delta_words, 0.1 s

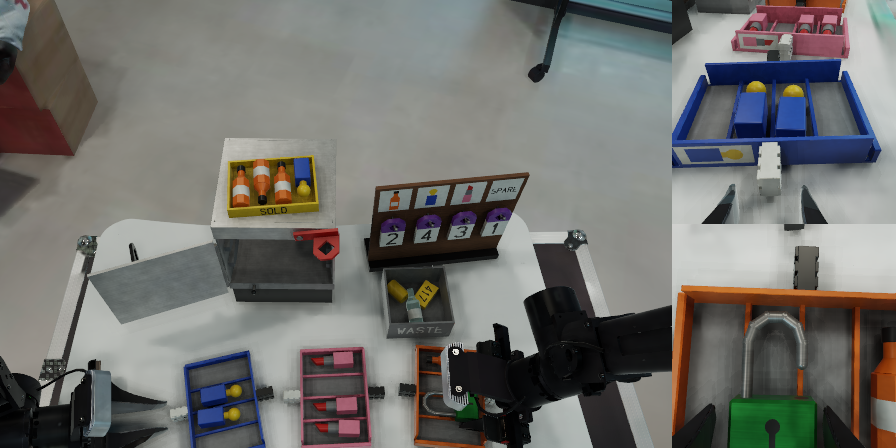R 185 754 235, -51 86 3, 6 0 100, 53. L -231 758 217, 92 31 22, 23 -1 -97, 30. Camera 780, 1 82 58, 100 -1 0

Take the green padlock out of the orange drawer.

R right 1 down 5 away 1 cw 1 tipright 1 open 1 L right 0 tipaway 0 open 1
